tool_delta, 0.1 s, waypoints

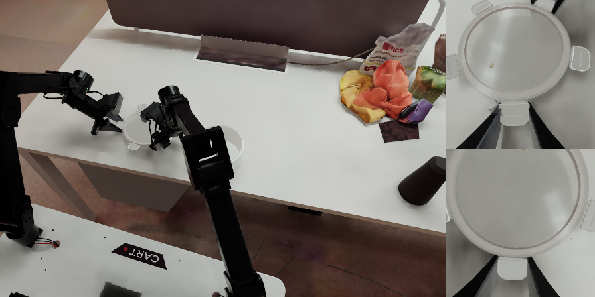R -190 816 634, -35 91 24, 62 2 79, 34. L -359 815 692, 63 78 -2, -2 0 -100, 34. Camera 832, 0 81 59, 100 0 0

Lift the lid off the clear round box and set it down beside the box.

R499502505499501500466 L497502504499500501466
